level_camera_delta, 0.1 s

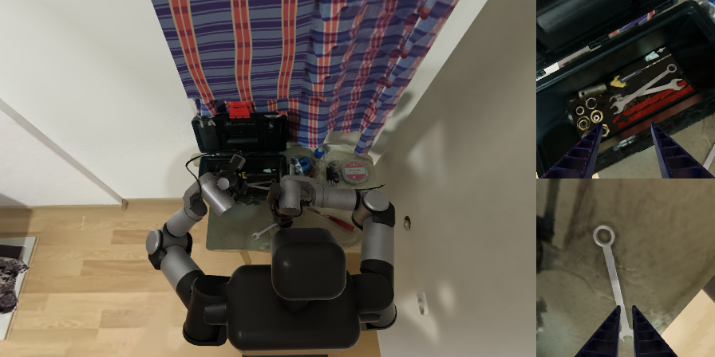R 30 1141 335, -7 100 -2, 41 1 -91, 16. L -124 1004 468, 16 81 57, 90 11 -41, 57. Camera 1185, -1 90 43, 100 1 0

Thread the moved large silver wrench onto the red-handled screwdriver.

R522495502500512503499 L520510473492508504492
